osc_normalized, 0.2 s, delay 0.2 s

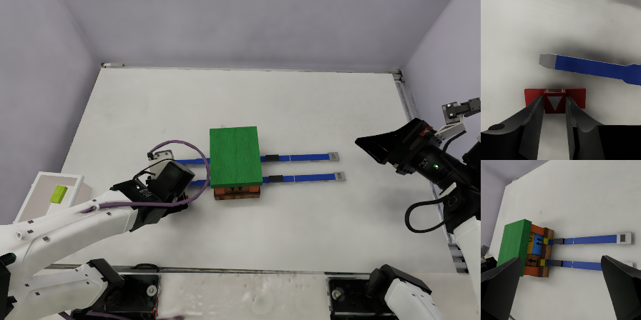R 300 -287 215, 83 47 -29, 19 -73 -65, 91. L 228 196 21, 51 14 -85, 25 -97 -1, 22. Camera 9 3 706, 45 1 -89, 2 -100 -1

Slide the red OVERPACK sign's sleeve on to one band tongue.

[0.000, 0.000, 0.000, 0.000, 0.000, 0.000, -1.00, -0.013, 0.009, 0.075, 0.017, 0.028, -0.027, 0.75]
